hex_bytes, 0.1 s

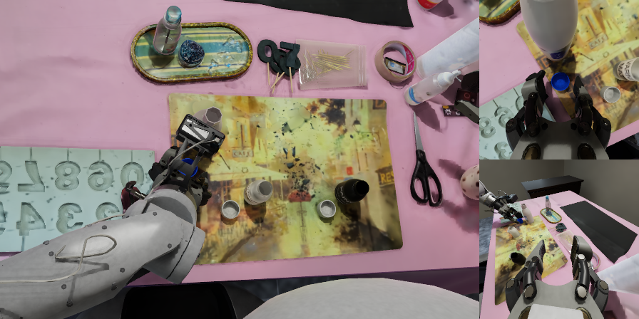R 575 629 301, -89 17 42, 43 0 90, 51. L 142 821 180, 27 78 57, 90 0 -43, 51. Camera 849, 27 93 23, 96 -28 0

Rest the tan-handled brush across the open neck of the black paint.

80080080080080080092A8017EF7678147FC7EB91D
